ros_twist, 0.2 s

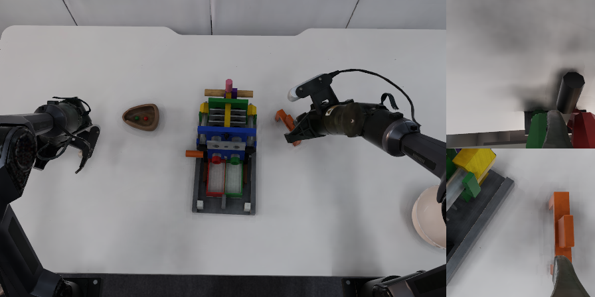R 371 -188 124, 43 25 -87, 49 -87 -1, 28. L 354 430 58, 12 62 -77, -98 18 0, 40. Camera -1 1 858, 38 0 -92, -1 -100 0

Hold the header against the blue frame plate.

right_twist: {linear: {x: 0.013, y: 0.005, z: -0.025}, angular: {x: 0.00, y: 0.00, z: 0.00}}
right_gripper: {position: 0.028}
left_twist: {linear: {x: 0.000, y: 0.002, z: -0.001}, angular: {x: -0.01, y: 0.01, z: -0.03}}
left_gripper: {position: 0.040}
